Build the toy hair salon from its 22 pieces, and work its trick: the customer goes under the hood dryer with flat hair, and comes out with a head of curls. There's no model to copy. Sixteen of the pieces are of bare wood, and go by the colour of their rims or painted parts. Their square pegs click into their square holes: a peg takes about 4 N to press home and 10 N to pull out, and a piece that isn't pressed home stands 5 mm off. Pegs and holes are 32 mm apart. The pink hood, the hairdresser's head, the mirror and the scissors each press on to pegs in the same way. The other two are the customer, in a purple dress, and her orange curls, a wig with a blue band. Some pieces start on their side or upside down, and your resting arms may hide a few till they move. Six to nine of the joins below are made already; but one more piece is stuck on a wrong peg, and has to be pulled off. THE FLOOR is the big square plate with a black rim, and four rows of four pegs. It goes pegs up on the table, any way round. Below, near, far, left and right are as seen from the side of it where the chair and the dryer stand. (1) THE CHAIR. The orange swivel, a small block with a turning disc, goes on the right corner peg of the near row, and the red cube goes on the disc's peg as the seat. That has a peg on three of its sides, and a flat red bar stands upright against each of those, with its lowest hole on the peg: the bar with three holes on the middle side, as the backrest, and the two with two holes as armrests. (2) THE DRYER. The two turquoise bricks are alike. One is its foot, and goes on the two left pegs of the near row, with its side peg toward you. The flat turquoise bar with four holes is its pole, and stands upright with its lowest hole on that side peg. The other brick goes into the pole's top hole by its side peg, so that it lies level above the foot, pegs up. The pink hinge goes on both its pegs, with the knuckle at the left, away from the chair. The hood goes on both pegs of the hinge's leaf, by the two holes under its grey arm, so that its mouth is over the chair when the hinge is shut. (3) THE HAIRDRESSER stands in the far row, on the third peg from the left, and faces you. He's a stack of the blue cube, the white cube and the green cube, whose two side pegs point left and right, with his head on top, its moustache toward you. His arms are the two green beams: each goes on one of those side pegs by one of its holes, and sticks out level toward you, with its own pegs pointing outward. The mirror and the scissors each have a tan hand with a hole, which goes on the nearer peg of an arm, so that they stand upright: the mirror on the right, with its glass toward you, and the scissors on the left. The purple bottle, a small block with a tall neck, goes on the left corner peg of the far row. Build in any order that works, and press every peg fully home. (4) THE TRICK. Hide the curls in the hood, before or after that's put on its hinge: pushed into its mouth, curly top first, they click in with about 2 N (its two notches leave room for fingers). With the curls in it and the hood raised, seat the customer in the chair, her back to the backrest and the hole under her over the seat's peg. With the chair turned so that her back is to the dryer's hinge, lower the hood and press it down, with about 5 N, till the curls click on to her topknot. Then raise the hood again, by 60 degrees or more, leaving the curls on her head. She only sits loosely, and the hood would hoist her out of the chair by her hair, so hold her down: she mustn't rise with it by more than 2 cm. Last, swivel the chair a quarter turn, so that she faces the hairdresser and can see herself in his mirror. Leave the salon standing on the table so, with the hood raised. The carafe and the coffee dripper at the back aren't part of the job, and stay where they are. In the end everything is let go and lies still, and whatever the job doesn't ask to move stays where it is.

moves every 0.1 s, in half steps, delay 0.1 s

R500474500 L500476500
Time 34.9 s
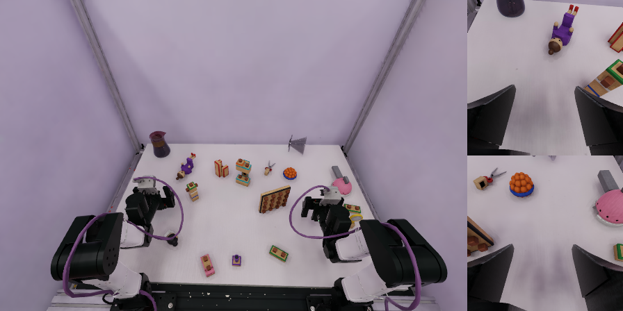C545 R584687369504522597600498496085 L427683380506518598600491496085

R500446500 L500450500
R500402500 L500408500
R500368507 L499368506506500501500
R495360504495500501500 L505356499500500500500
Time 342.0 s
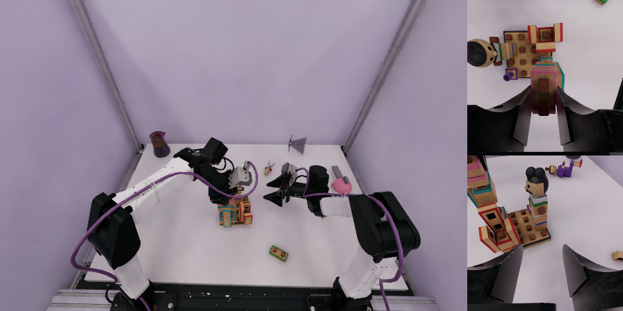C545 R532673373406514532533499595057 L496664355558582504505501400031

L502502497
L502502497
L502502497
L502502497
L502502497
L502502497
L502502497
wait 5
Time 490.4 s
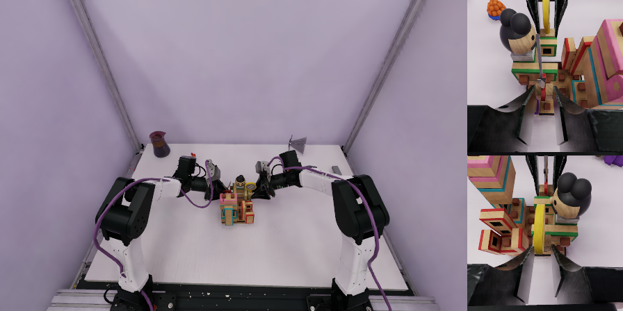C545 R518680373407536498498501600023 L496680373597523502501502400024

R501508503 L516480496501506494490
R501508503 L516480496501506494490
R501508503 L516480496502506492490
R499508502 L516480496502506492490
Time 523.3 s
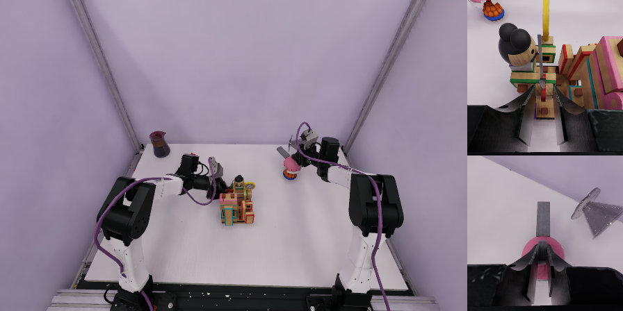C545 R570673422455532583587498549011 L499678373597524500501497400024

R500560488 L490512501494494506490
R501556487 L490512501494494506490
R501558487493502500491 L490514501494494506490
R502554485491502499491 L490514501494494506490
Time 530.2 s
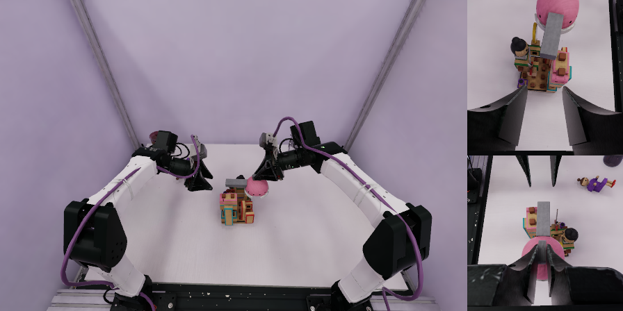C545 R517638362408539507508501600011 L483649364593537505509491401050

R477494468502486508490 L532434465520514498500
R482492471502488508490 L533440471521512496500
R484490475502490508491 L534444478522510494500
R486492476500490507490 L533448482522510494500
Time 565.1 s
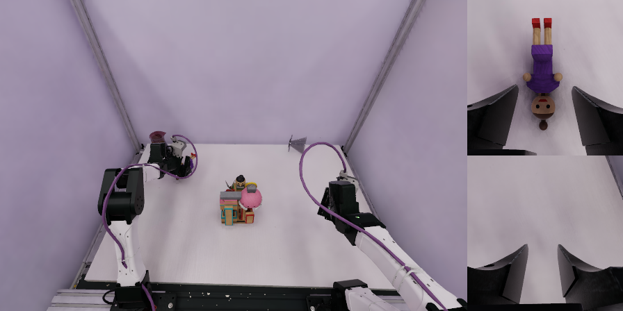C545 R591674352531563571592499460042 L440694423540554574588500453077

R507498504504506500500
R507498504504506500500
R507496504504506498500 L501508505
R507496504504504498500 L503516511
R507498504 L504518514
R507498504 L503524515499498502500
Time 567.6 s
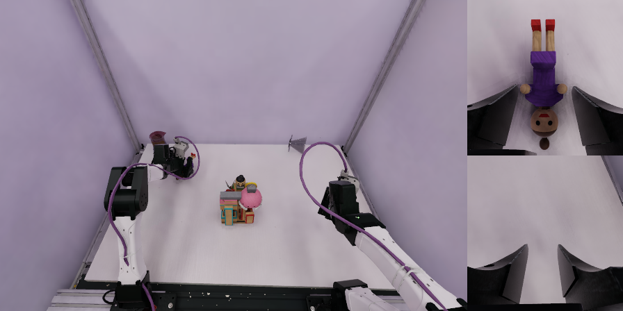C545 R591673353533562571591500458042 L442700426540554574588499453077

L496502502
L496502502
L496502502
hold
L496502502
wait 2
L499500502500498500460
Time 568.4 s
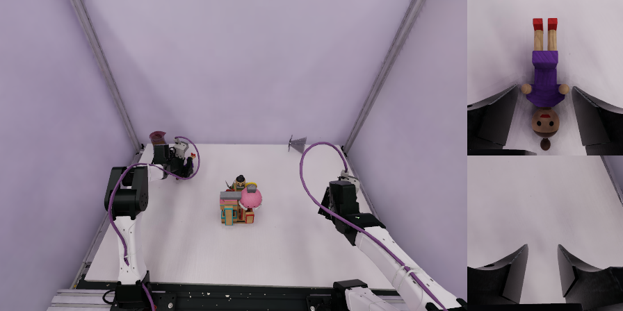C545 R591673353533562571591500458042 L441700427539554575589500454077

L500498500500500500460
L500498500500500500460
L500498500500500500460
L500498500500500500460
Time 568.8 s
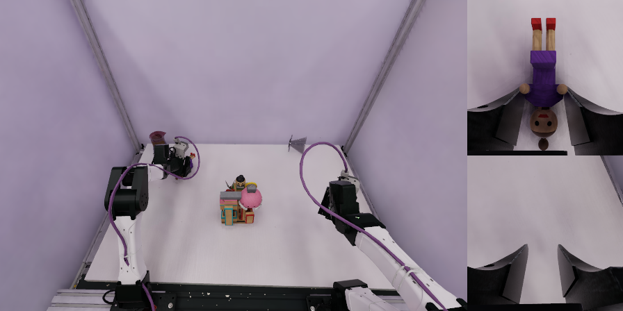C545 R591673353533562571591499458042 L441700427539554575589500454054

L500498500500500500460
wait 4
L500484500
L502468501
L507452479500502500490
L512438456500506500490
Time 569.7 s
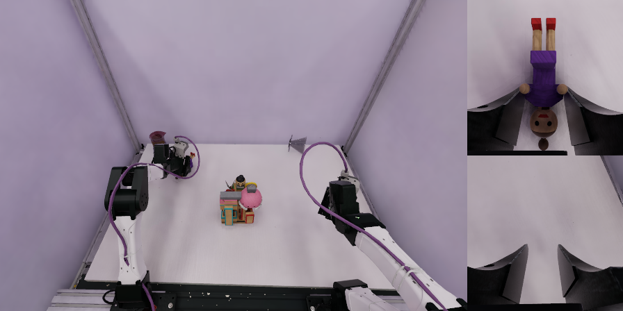C545 R591673353533562571591499458042 L441699427538554575589500454054

L520438426497508501490
L523434407500512500490
L526440402502514501490
L522458425503514502490
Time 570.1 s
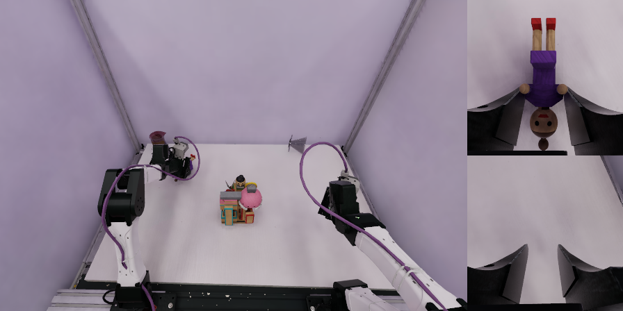C545 R591673353533562571591499458042 L443695418539556573588499453054

L525468424502516501490
L526474418502518501490
L530472400500518500490
L527464421503518499490
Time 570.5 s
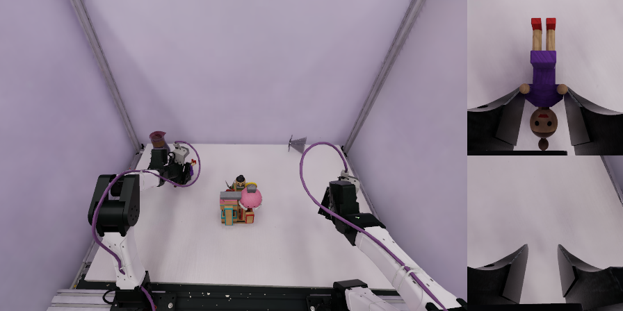C545 R591673353533562571591499458042 L445693407541558570587499450054

L528458424504518500490
L528464419504518500490
L530478395499520502490
L528480412500518500490
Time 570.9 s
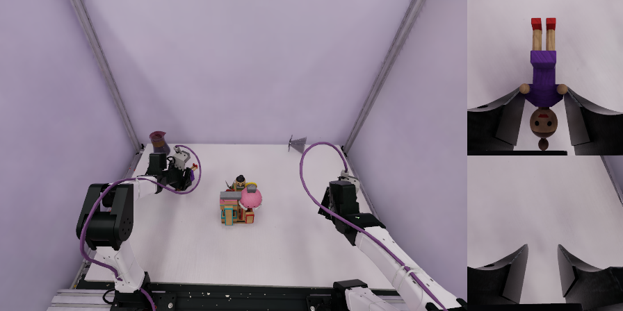C545 R591673353533562571591499458042 L448689397544558569584500446054

L528476415500518500490
L529480410500518500490
L530486392496520500490
L527488409496518500490
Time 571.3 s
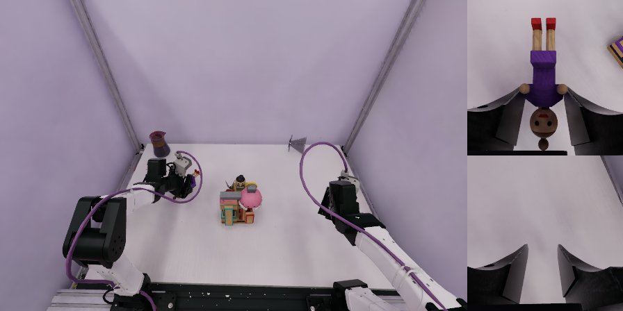C545 R591673353533562571591499458042 L451686386547558566581501442054

L526486411497518501490
L526492407496518500490
L528498387493518500490
L523496407495516501490
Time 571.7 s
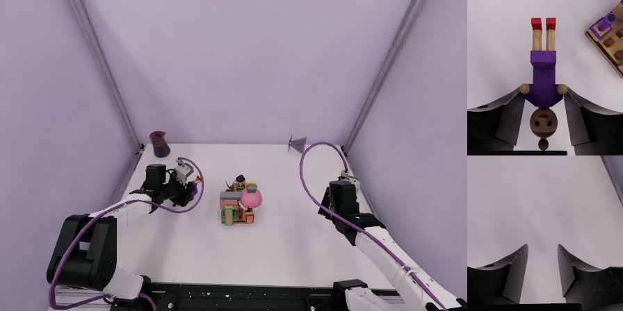C545 R591673353533562571591499458042 L455683375550559564578501437054

L522494409495516501490
L520498405495516501490
L523506388491516504490
L516508403492514502490
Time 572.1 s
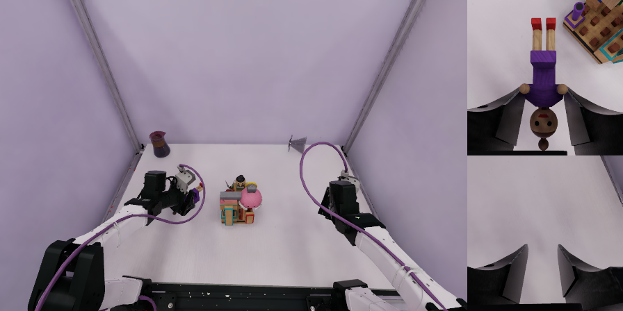C545 R591673353533562571591499458042 L458680363554558561574502433054

L517506406491514504490
L511512405488512505490
L514514391487512506490
L510516407488510505490
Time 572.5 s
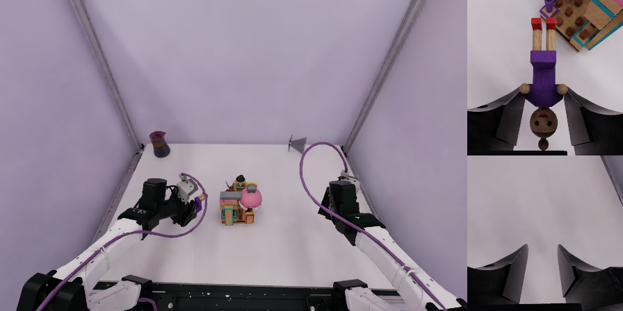C545 R591673353533562571591499458042 L462677352558559557569503428054

L517516410488508505490
L521524411485506505490
L530526400484506507490
L522524418487504506490
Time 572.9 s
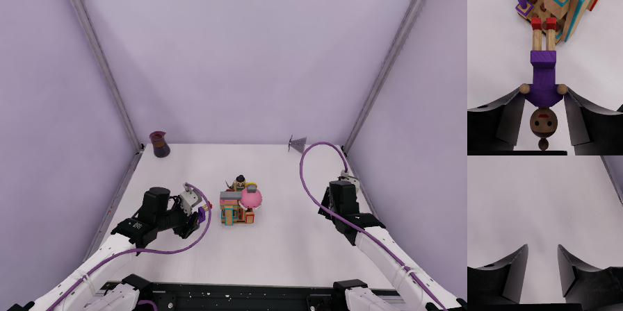C545 R591673353533562571591499458042 L468675340561559552563503423054

L524526433489498507490
L534532446489494507490
L549536443488494509490
L537530456492492507490
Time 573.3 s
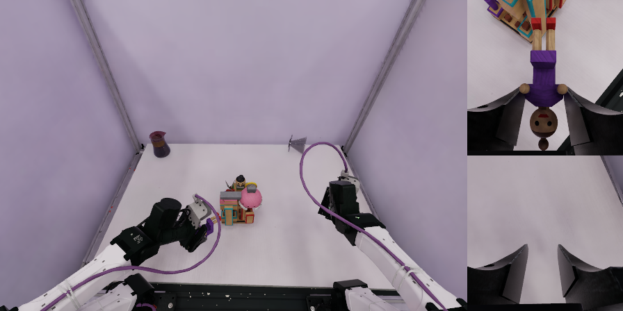C545 R591673353533562571591499458042 L476675329564561547558502418054

L540528479495486504490
L549522496499482502490
L570520494503486499490
L559510497504488498490
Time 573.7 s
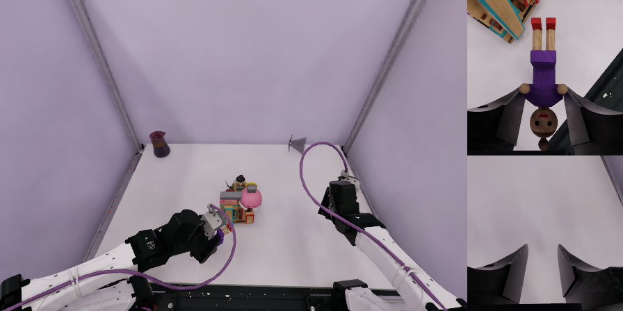C545 R591673353533562571591499458042 L484679322561566543557501418054

L565494507509486489490
L575484513511486485490
L593484510512488484490
L578486505510492487490
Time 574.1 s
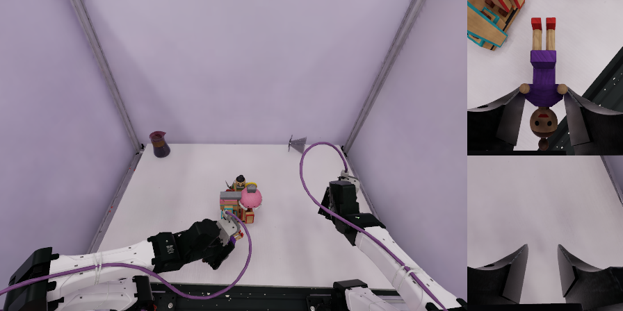C545 R591673353533562571591499458042 L494683319560567544558502418054

L576486509509488484490
L578484513510486483490
L592488512510486483490
L574490508508488486490
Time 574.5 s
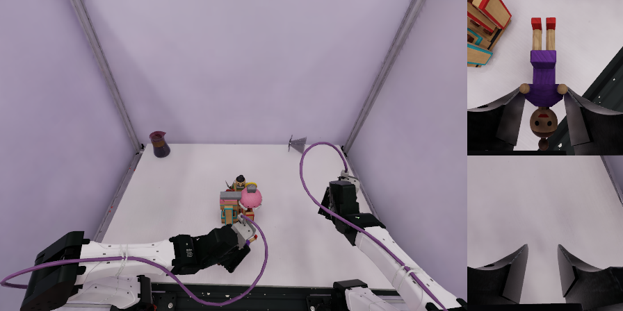C545 R591673353533562571591499458042 L506684318561564546559503419054

L575490513507484483490
L576488521507478483490
L588492523507476483490
L589500530505470487490
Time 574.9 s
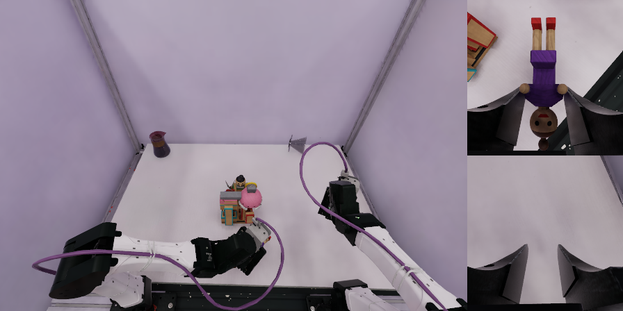C545 R591673353533562571591499458042 L519686318561561550562502422054

L588500532505466487490
L570496535504466489490
L566500542506460490490
L557504545507458492490
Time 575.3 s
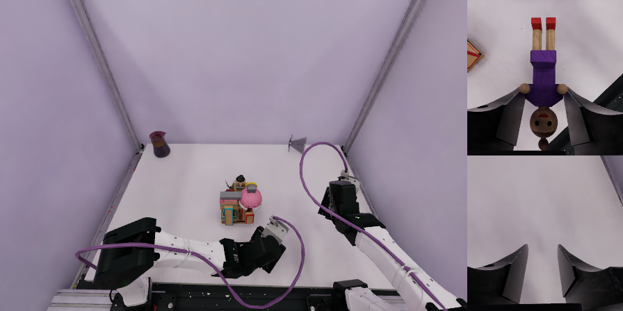C545 R591673353533562571591499458042 L533688321557559557571500430054

L540504539506464494490
L527514534505466499490
L513516530505468503490
L517514531505470503490
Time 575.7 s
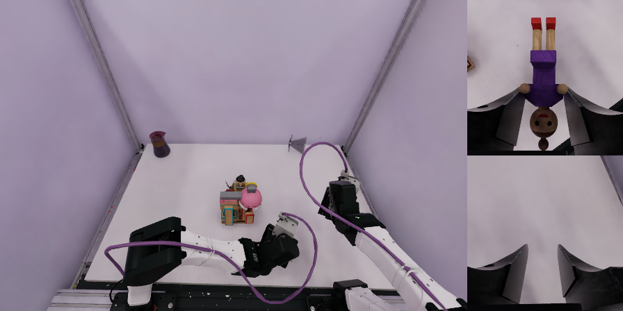C545 R591673353533562571591499458042 L543689325551556566581497441054

L510518527507474504490
L497522521506480506490
L490522517506482506490
L491518516506486506490
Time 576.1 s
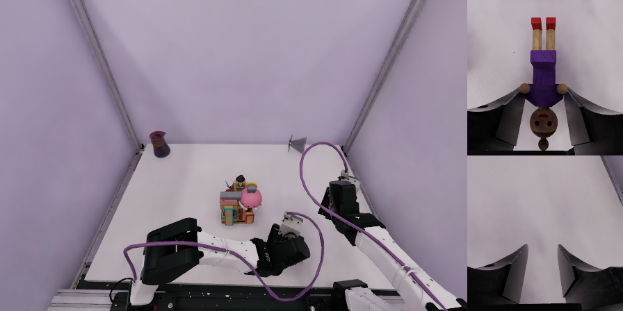C545 R591673353533562571591499458042 L548692328545555571586496449054

L490510513506488506490
L487508511506490506490
L485510510504492505490
L483516509504494505490
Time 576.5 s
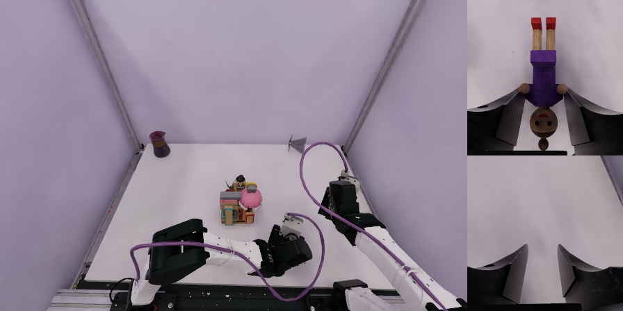C545 R591673353533562571591499458042 L548694329542554572587496451054

L486518508504494505490
L486514508506494506490
L483510509504494505490
L486506508505494503490
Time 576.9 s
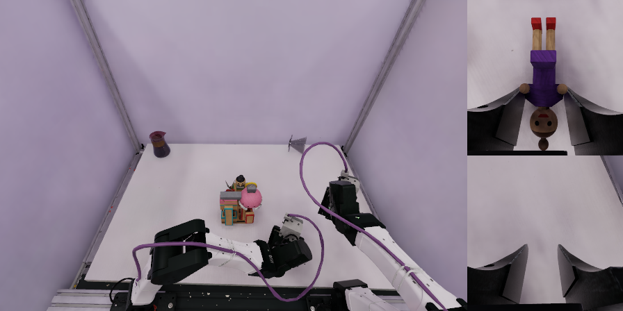C545 R591673353533562571591499458042 L548696329542555572588497452054

L486502508505494503490
L486502508505494503490
L485502510505494503490
L485502510505494503490
L486502508505494503490
L485502510505494503490
L485502510505494503490
L485502510505496503490
L485502510505494503490
L483502509505494503490
L483502509506496506490
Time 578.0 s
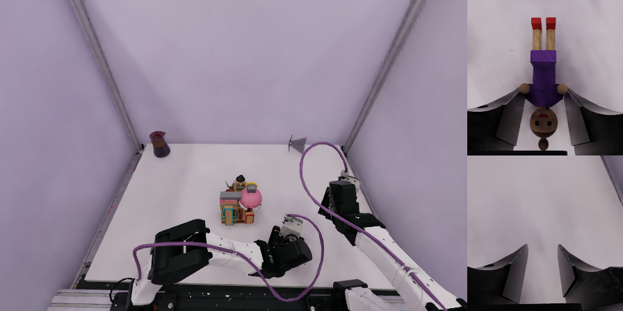C545 R591673353533562571591499458042 L548696329542555572588497452054

L483504509506496506490
L483504509506494506490
L483504509506494506490
L483502509506494506490
L483504509504496505490
L484504507504496505490
L484504507504496505490
L484504507504496505490
L484504507504496505490
L484504507504496505490
L484504507504496505490
L484504507504496505490
L488504505502498504490
L492502502
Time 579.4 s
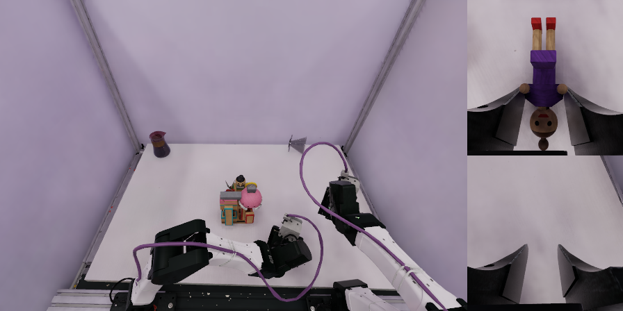C545 R591673353533562571591499458042 L547696329540554574588498453054

L495500501
L495500501
L497508501502500501490
L498514499
L500514500
L499518502
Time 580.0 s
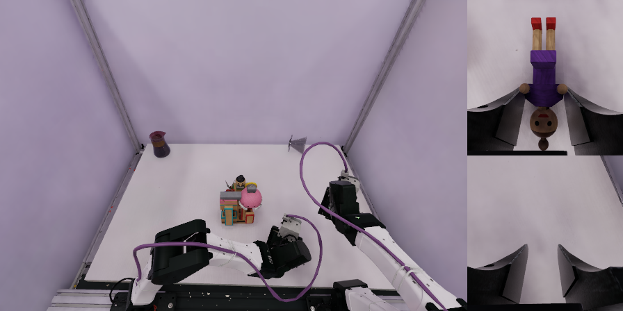C545 R592673353533562571591499458042 L547697330540554574589498454054

L498522499
L497518501
L497518501
L500516500
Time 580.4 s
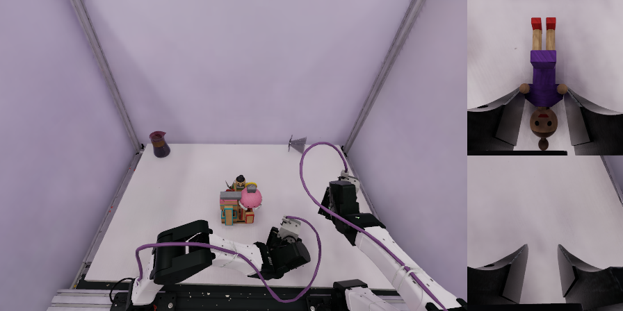C545 R592673353533562571591499458042 L547699330540554574589499454054

L500516500
L498516499
L497512501
L497510501
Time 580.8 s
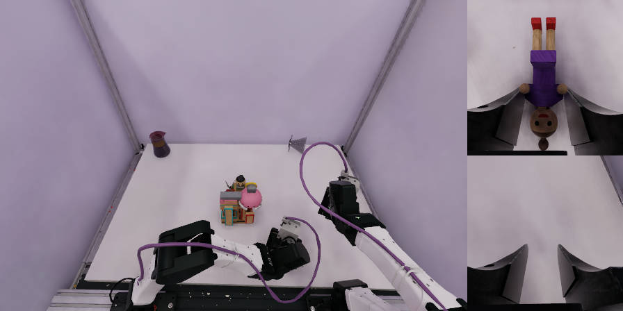C545 R592673353533562571591499458042 L547700330540554574589498454054

L497508501
L498508499
L497510498
L496508500
L496508500
L497508501
L497508501
L496508500
L497508498
L497508498
L496508500
L496508500
L496508500
L497508501
L497508501
L496508500
L497508498
L497508498
L497508498
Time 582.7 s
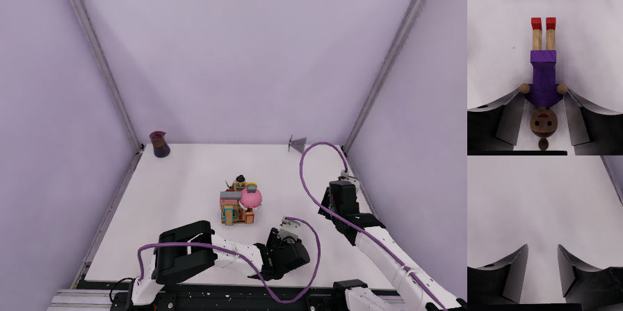C545 R592673353533562571591499458042 L547700330540553575589498454054

L496508500
L496508500
L497508498
L497508498
L498504499
L500498500500500500490
L500498500500500500524
L500498500500500500524
L500498500502500501523
hold
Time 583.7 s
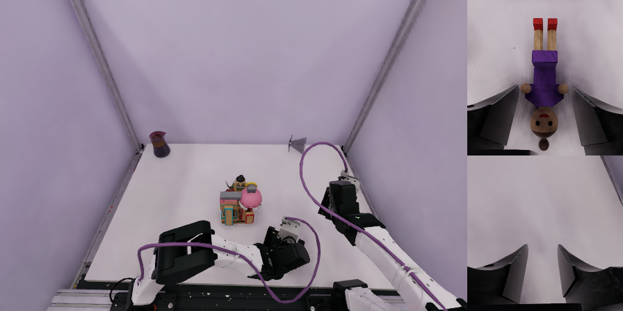C545 R592673353533562571591499458042 L547700330540553575589498454075

hold
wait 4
L500486493
L495472488
L486442485499500497500
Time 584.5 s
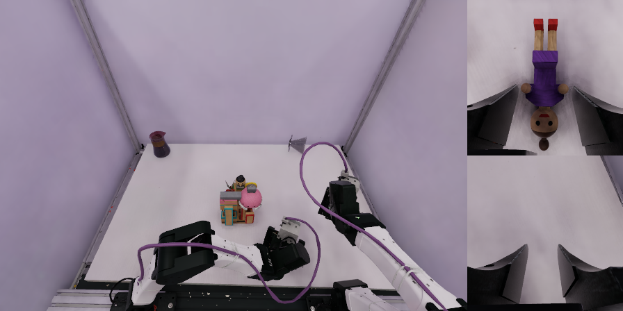C545 R592673353533562571591499458042 L547700330540553575589498454076

L476412482501498494500
L444380493506494473495
L416364505512490456495
L391368518516486449491
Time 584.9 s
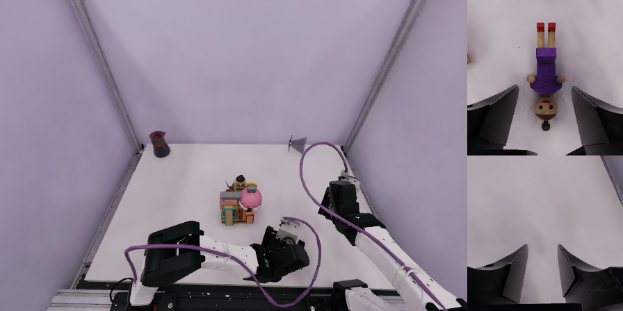C545 R592673353533562571591499458042 L543691327542550575588497453074

L400366526518484445494
R480504491494502506500 L404368535518484453493
R461508480490504510500 L396372540516482463500
R430514465483506513500 L388382542515482478494
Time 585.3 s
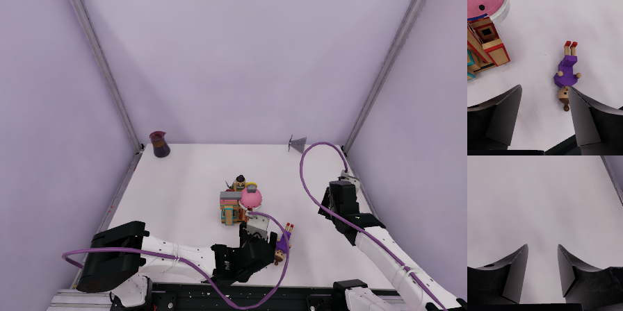C545 R591674352533562571591500458042 L525674328547535581588481457066

R406516455479510516500 L384394537512484491500
R398518448480514511500 L383416534509484505500
R403522440481520505500 L382440529506486517500
R418522439488522497505 L387460525503488527500
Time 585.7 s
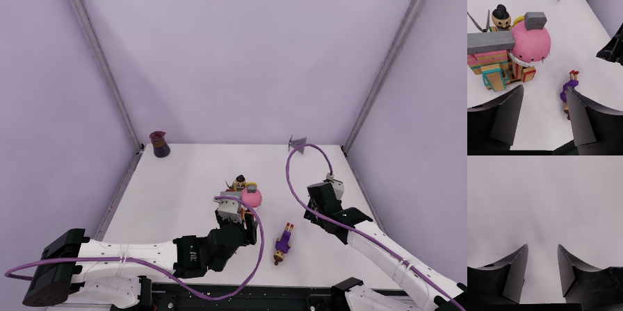C545 R575676347526570566592503460042 L510654334543523587589472464061

R428516440492524493505 L394468520500490532500
R442510448502522489506 L405468517498492536500
R449506457507520488500 L413462515498492536500
R458508464512516486500 L423466513496494535500
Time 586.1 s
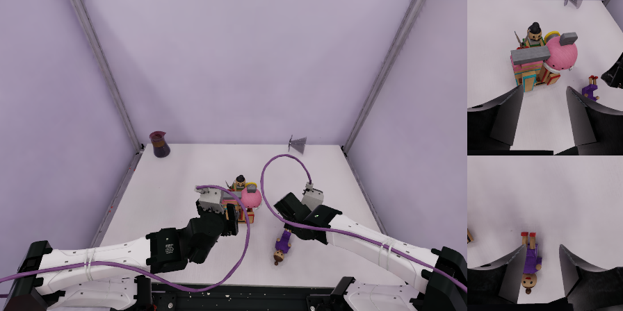C545 R559680339528573562591500458048 L496647337535525590593481469061

R465508473514514487500 L427476511496494535500
R478514485514512487500 L435484509494496531500
R486518496513510489500 L443486507494498527500
R497518505511508493500 L460490502495500520500
